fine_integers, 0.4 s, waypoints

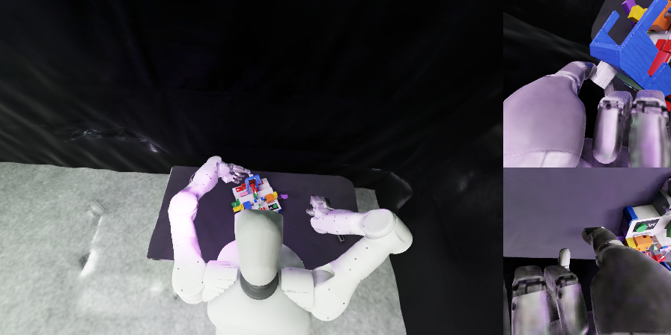R 438 -271 143, 17 9 -98, -89 45 -11, 30, tips -40 -75 200, -36 -111 197, -18 -75 99, 1 -78 91, 19 -87 80. L 592 63 179, -15 -97 -21, 31 16 -94, 17, tips -41 83 195, -40 109 195, -17 75 101, 3 76 93, 21 82 84. Camera -86 36 1324, 53 2 -85, 8 -100 2
43794,-27142,14279,-15509,25033,-161,3001,-3985,-7494,19954,-3590,-11128,19746,-1757,-7467,9886,112,-7829,9054,1934,-8684,8012,59217,6326,17942,5115,23231,-19204,1736,-4104,8268,19464,-4021,10918,19544,-1658,7479,10083,284,7552,9272,2060,8246,8412

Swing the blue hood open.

42479,-29252,14055,-14409,25500,-86,3200,-3973,-7522,19944,-3576,-11090,19732,-1756,-7465,9888,112,-7829,9054,1933,-8685,8012,59439,6434,17662,5098,23447,-19592,1335,-4106,8249,19467,-4020,10916,19543,-1658,7480,10082,284,7553,9271,2060,8247,8411
